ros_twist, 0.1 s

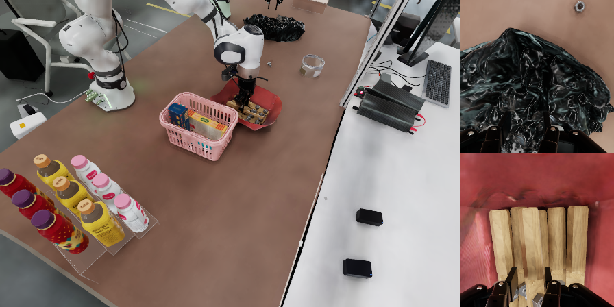R 568 -328 73, 2 -1 -100, 13 99 -1, 37. L 379 499 160, 0 0 -100, -96 -29 0, 44. Camera 847 -1137 852, -22 55 -80, 89 45 6

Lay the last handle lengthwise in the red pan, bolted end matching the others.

right_twist: {linear: {x: -0.043, y: -0.016, z: 0.214}, angular: {x: 0.00, y: 0.00, z: 0.00}}
right_gripper: {position: 0.037}
left_twist: {linear: {x: 0.000, y: 0.000, z: 0.000}, angular: {x: 0.00, y: 0.00, z: 0.00}}
left_gripper: {position: 0.044}
